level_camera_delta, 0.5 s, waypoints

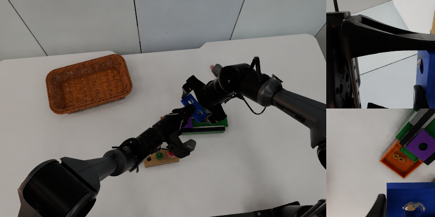R 95 673 282, -32 95 1, 62 22 -75, 84. L 79 673 273, 72 24 66, -32 95 1, 10. Camera 846, 0 92 38, 100 0 0

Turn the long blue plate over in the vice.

R499501500500500501459 L500499500500500500520
